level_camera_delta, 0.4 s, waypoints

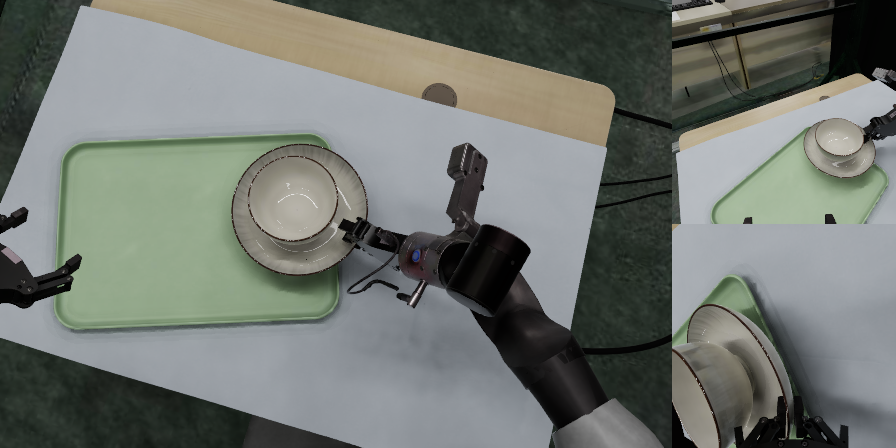R 25 1021 259, -51 79 34, 69 61 -38, 7. L -303 814 201, 51 57 64, 77 3 -64, 71. Camera 1076, 0 96 26, 100 0 0

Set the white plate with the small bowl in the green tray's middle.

R411496486501500501493
